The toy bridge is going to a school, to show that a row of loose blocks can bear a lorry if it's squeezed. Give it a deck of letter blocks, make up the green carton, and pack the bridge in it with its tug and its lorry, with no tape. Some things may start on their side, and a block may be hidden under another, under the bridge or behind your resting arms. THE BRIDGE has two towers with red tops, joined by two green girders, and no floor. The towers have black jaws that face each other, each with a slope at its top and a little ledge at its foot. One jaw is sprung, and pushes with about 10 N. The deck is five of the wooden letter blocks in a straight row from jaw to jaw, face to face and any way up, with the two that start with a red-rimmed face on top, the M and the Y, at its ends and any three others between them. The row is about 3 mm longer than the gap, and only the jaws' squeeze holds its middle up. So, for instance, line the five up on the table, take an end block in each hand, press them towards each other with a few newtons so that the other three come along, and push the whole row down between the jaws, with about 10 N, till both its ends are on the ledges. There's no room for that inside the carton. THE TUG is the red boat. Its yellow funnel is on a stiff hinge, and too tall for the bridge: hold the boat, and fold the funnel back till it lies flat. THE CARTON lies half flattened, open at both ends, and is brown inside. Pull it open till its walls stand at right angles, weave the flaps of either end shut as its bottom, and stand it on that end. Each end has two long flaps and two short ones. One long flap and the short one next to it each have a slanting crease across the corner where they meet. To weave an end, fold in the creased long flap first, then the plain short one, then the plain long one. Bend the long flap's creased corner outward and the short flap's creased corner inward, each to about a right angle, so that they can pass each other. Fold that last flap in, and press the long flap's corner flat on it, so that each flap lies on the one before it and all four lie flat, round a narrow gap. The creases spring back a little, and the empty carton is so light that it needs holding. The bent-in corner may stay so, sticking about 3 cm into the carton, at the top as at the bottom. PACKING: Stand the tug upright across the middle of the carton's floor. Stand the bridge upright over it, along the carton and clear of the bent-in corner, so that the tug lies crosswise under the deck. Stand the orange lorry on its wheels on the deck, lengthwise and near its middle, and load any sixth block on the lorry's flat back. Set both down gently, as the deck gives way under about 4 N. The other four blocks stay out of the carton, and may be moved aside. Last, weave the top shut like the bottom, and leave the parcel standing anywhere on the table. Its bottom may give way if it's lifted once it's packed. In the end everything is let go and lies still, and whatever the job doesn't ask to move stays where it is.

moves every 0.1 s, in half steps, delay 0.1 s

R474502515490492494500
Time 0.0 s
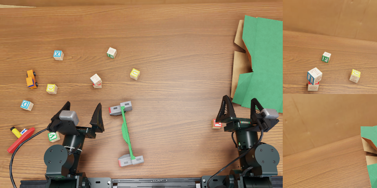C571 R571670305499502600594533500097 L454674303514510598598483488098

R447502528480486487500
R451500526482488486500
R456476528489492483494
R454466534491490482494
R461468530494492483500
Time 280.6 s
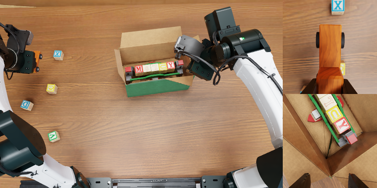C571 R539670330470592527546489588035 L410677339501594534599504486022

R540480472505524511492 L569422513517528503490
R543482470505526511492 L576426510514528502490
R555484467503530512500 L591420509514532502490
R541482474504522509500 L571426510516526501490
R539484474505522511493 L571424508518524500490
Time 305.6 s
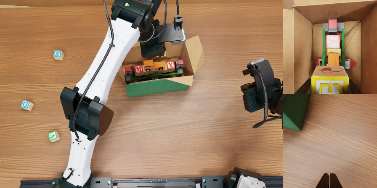C571 R575672314479581555594500535000 L514673346538592512511508401030

L507548496491504504490
L508530498495504503490
L506530499496502502490
L506526499496502502490
L504526498
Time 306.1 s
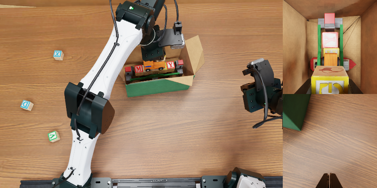C571 R575672314479581555594500535000 L514680346536593507511504401030

L504522498496502502490
L502526499
L503526501496502502490
L503528501
L503524501496502502490
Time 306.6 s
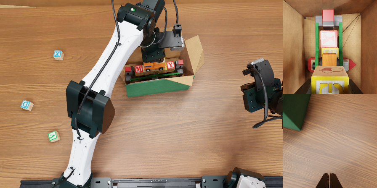C571 R575672314479581555594500535000 L514683346535593506511502401030

L502518499
L500512500
L502508499
L502506499
L502506499
L500506500
L502506499
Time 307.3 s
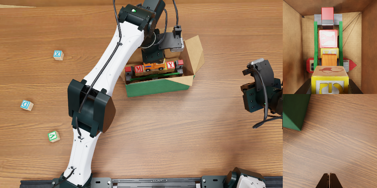C571 R575672314479581555594500535000 L514685346534594505510501401030

hold
hold
hold
L503508501
L505516502
L505520502
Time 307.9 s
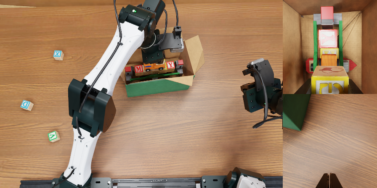C571 R575672314479581555594500535000 L514686346534594504510501401030

L504518500499500498490
L502516499
L504514498
L504510498
hold
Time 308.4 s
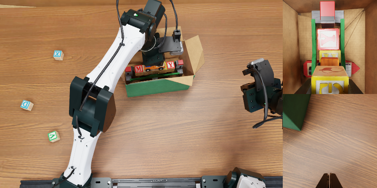C571 R575672314479581555594500535000 L514692346534594504510500401030

L502498499
L503498501
L502496499
L502492499
L502490499
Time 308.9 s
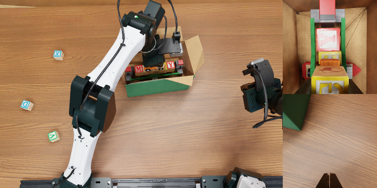C571 R575672314479581555594500535000 L514693346534594503510500401030

L501490497
L502490499
L501490497
L501488497
L501488497
L502488499
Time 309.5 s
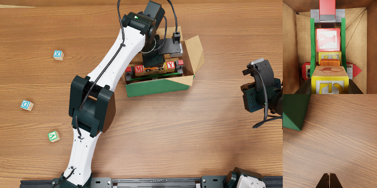C571 R575672314479581555594500535000 L515693346534594504510500401030

L502490499
L502490499
L502490499
L500490500
L500490500500498500526
L502490499500500500526
L501490502502500499517
L503490505
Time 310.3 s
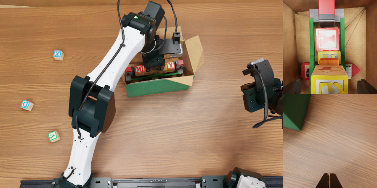C571 R575672314479581555594500535000 L514693346534594503510500401054

L502490504
L502490504
L504478509505500497500
L509466518509500496500
L507458510504500498500
L503458501498500501500
L501434497500500500500
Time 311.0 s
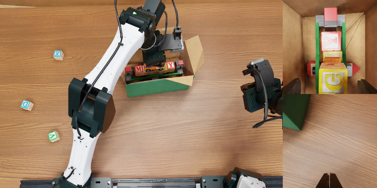C571 R575672314479581555594500535000 L514683346535593506510502401054

L501418497504500498500
L504454505
L508504512
L507546510491500504500
L505556506487500506500
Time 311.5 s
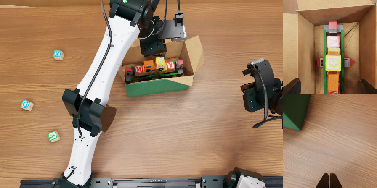C571 R575672314479581555594500535000 L514667346538592512510508401054

L505550506489500505500
L505544506491500504500
L504536505493500504500
L504522503
L502508499
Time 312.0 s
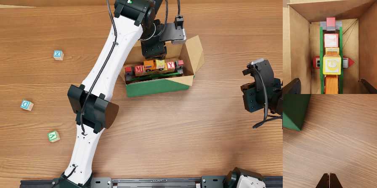C571 R575672314479581555594500535000 L514673346536593507510504401054

hold
hold
L501502497
hold
hold
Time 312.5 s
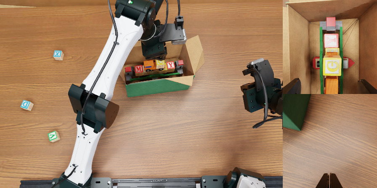C571 R575672314479581555594500535000 L515673346536593507510504401054

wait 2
R475486508498504510500 L497488488498488501500
R448472516499506521500 L493478477498476501500
R438462523500508527500 L489462472499470503500
R427466524492514535500 L486440471504460500491
R416474523485518543500 L482436473506454499491
R433482517486516536500 L483452479504462500500
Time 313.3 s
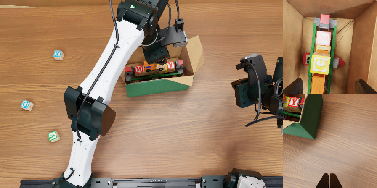C571 R564669316470580553594514532000 L514672341534594509527500404046

R432480511485518538500 L482462477504458500495
R424474508484520541500 L481470474504452500495
R410472508480520545500 L477468462502446499493
R408470507474522548500 L475460459505442496495
R435476507480518536500 L475462459505440493493
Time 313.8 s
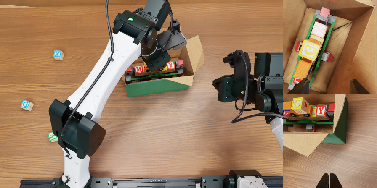C571 R551667316459578547591535521000 L513669335532593516549499413038

R463480507489514523500 L473468458504438494495
R482482509495508513500 L474474459503438492493
R486484509500504509500 L474478461505438491495
R486484509501500506500 L473478462505438488493
R488484508503498505500 L472478460506438486495
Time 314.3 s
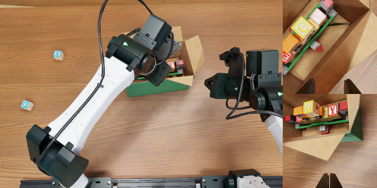C571 R546666316454577545588546511000 L511666324530592527575495434026

R490488507 L471480463506438486493
R493492504 L472482465506440484495
R496496502 L474486468506440481493
L473490471506440481495
L474492475506442479494
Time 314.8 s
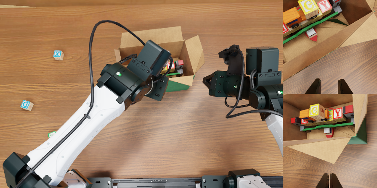C571 R545664317452575545587548512000 L509665315529588537591486462015

L475492481506446481500
L476494487506454484500
L481494494506458484500
L485496496506458484500
L485496496506462486500
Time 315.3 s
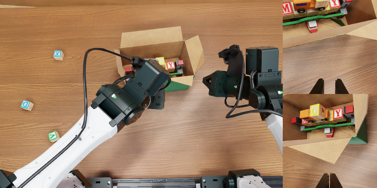C571 R545664317452575545587548512000 L508667309528584545596473489010

L486498498506460484490
L485498501506458481490
L486496503507462483500
L485494505506472490500
L484490508506482495500
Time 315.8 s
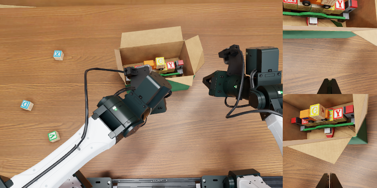C571 R545664317452575545587548512000 L508669307528582550593464506000

L486488509506488499500
L486488509507492501500
L486486509507492501500
L486486509508494503500
L490488507507496501500
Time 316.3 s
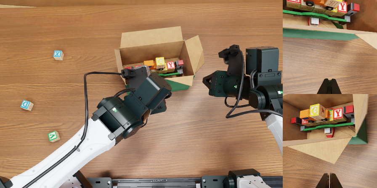C571 R545664317452575545587548512000 L507668308527581552592462511000

L494492505505496502500
L495496504
hold
hold
hold
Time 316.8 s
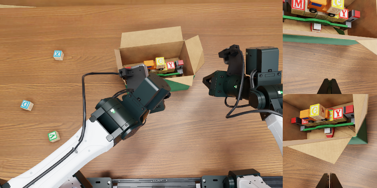C571 R545664317452575545587548512000 L506667308525580555592463512000

hold
R495530503497502499500
R489560505495502498500
R488588497488504497500
R480608496479504497500
R474600506483506497500
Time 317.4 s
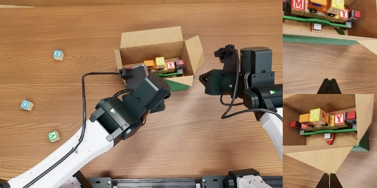C571 R542671321451574547587548515000 L506667308525580555592463512000

R475580494490506498500
R482566473493508499500
R489564468490508498500
R490562471488508497500
R489566478485506496500
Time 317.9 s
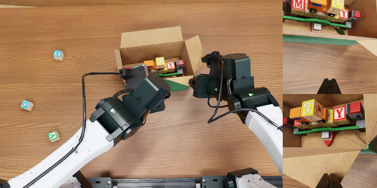C571 R537680322451573548587548515000 L506667308525580555592463512000

R486574480485506496500
R490568480484504494500
R499558476482506495500
R505544478485506496500
R505540478488504497500
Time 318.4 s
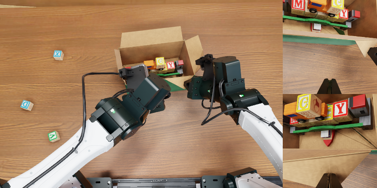C571 R534684322452574547587548513000 L506667308525580555592463512000

R515492472497504486500
R526444467506506475500
R546408489508506476514
R556376533516504483507
R553412563513500496511
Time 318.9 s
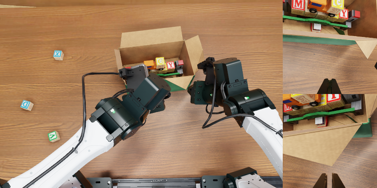C571 R539675318460580544591540510009 L506667308525580555592463512000

R548456577509496505506
R538488577503492512505
R518492547502490513500
R514482551503488516511
R517474563505488520511
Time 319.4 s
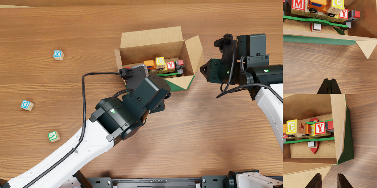C571 R547673331459579545590542508017 L506667308525580555592463512000

R524480573503490521505
R525486570500488522511
R523482571501488524511
R525478575503488525505
R513480545504490518500
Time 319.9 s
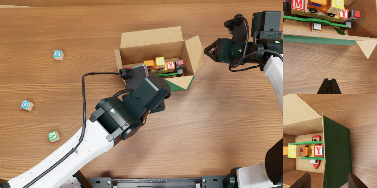C571 R554672348447573543583554510035 L506667308525580555592463512000

R501482520505492511500
R478506506504492507500
R467526509500494504500
R462546509495496504500
R458562496487496504500
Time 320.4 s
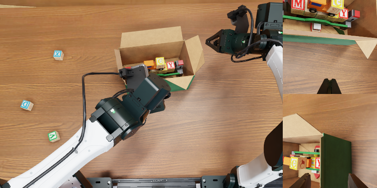C571 R553672353443569544581556516035 L506667308525580555592463512000

R471556490486498503500
R479542497490500503500
R480532505494502501500
R480530505494502501500
R481532502492502502500
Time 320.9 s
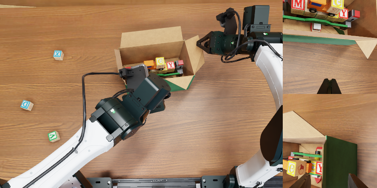C571 R547677355442570542580557517035 L506667308525580555592463512000

R486528503494502501500
R488522503494502501500
R487518504496502502500
R487512506
R489510505
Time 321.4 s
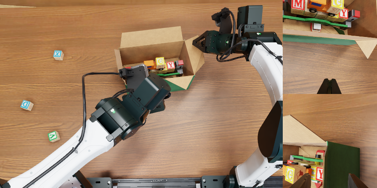C571 R545679357441569543580557517035 L506667308525580555592463512000

R492512502
R496510500
R496504502
R496504500
R496504502
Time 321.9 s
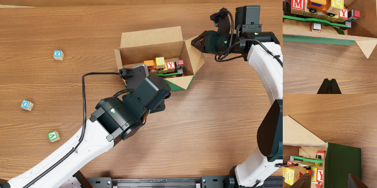C571 R545680357441569542580558516035 L506667308525580555592463512000

hold
hold
hold
hold
hold
R500498500502500499465 L507522519497498504500
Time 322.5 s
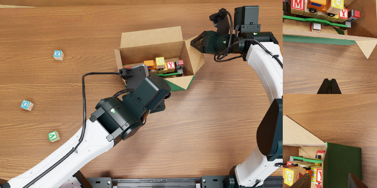C571 R544681357442570542580558515035 L506667308525580555592463512000

R500498500502500499465 L514544538495496507500
R500498500500500500489 L515554544494494510500
R507504496 L508566539494496510500
R507504496 L500566538495496504500
R505504497 L493560530495498504500
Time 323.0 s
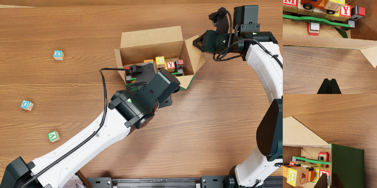C571 R543680358441569542579559516003 L512676316523581553593465514000

R505504497 L484534535496498506500
R505502497 L480504545498500505500
R505502497 L484480554503500501500
R503502496 L484474568
R503502496 L481488576
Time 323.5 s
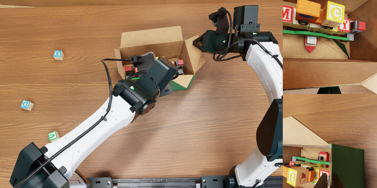C571 R543680358441569542579559516003 L512676325523581554592464514000

L476516578
L473536573502502504500
L469560546498502505500
L464578522492502511500
L465574501488500512500
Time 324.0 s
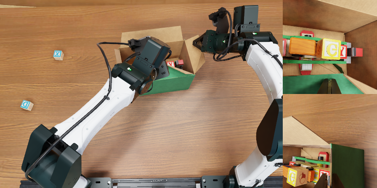C571 R543680358441569542579559516003 L510680338525579555592462513000

L468568493488500512500
L471556492489500510500
L463520493495498507500
L454490498499498503500
L446462499503498501500
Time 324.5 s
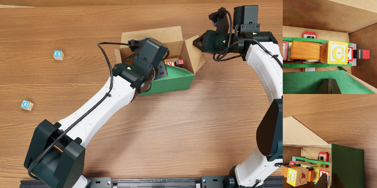C571 R543680358441569542579559516003 L509683338524581554592464513000

L449452500504498500500
L451434499506500499500
L446424499506502499500
L439412503506500499500
L452424506508502498500
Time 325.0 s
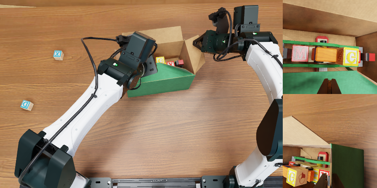C571 R543680358441569542579558517003 L499674338522582554592465515000

L450432502508502498500
L441442493
L423464484501502502500
L419480479503502501500
L414504469499504503500
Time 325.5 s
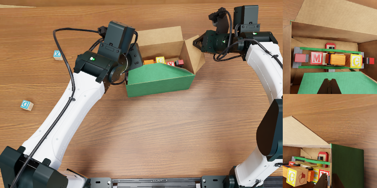C571 R543680358441569542579558517003 L489665339522580555592464515000

L434524465494506505500
L432526466493506504500
L423518466495506503500
L414512464
L449524478495506503500
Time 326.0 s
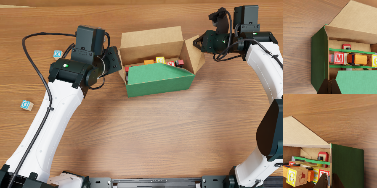C571 R544680358441569542580558517003 L472665335521581555592465517000

L487546491490508503500
L505564502490508503500
L507572510490506503500
L506582513490504503500
L509584518493502504500
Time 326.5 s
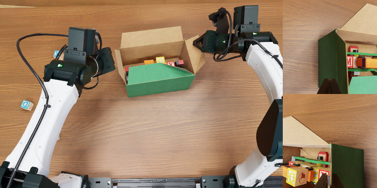C571 R544680358441569542580558517003 L472670338521581555593466515000

L528550515495502503500
L545514511496502502500
L541486511
L547484519
L558498519503494501500
